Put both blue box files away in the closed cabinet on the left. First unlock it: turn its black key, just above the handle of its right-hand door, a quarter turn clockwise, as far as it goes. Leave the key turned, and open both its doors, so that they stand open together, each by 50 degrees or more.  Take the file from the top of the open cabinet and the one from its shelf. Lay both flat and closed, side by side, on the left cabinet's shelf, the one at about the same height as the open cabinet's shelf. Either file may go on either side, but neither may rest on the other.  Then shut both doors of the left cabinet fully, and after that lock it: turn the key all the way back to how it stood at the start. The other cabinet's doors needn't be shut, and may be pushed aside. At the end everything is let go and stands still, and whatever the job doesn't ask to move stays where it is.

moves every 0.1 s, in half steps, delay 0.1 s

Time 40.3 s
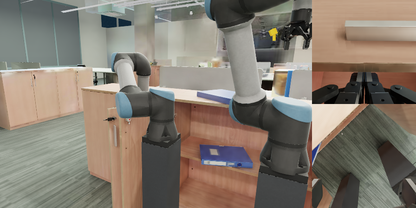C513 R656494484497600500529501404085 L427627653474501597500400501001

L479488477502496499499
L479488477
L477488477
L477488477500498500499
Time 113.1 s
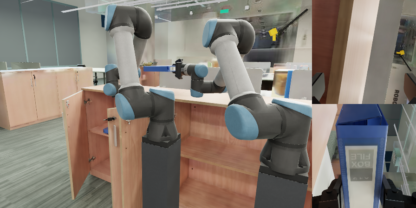C513 R531519608452500588500400500035 L468549619547511588496401515085

L666312417528544505500
L633354418524536504500
L586410441515524502500
L538462471506512500500
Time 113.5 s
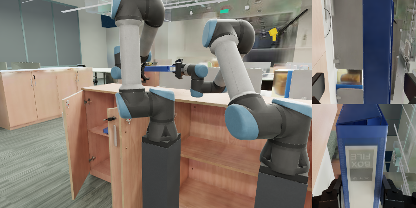C513 R531519608452500588500400500035 L493521605567500575500400500085

L511494493
hold
hold
hold
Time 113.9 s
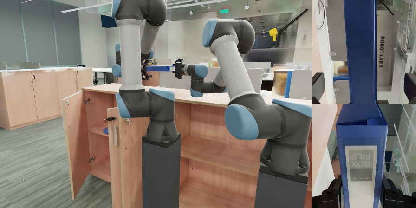C513 R531519608452500588500400500035 L494519604568500574500400499085

L518504522
L553504558
L569504572
L546502548
L513500517
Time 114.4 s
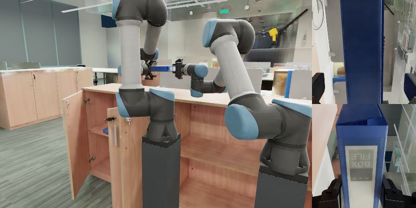C513 R531519608452500588500400500035 L504520614568500574500400500085

hold
hold
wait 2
L501500502500500500460
L500500500500500500460
